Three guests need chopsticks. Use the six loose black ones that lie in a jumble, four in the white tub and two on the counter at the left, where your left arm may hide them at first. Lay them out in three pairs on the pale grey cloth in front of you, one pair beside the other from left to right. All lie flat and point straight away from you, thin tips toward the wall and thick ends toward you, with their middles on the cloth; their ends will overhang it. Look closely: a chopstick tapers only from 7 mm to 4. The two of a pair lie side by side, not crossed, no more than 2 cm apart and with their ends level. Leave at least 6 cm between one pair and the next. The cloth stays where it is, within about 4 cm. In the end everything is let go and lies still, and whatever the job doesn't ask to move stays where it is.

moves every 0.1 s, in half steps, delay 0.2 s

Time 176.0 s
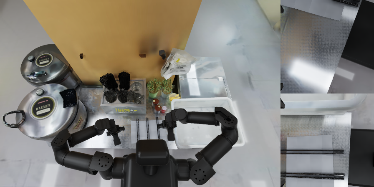C563 R549796324499600500400499495107e620700303 L446814318501600500406501466107e383722275

hold
hold
hold
hold
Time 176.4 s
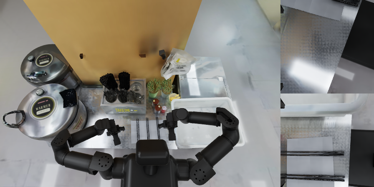C563 R550796324499600500400499496107e621700302 L446814318501600500406501466107e383722275

hold
hold
hold
hold
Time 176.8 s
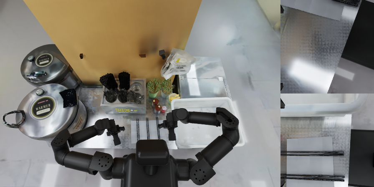C563 R550796324499600500400499496107e621700302 L446814318501600500406501466107e383722275

hold
hold
hold
hold
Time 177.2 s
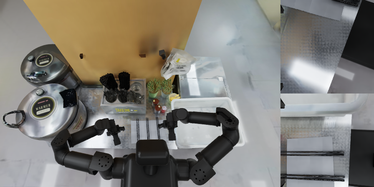C563 R550796324499600500400499496107e621700302 L446814318501600500406501466107e383722275

done
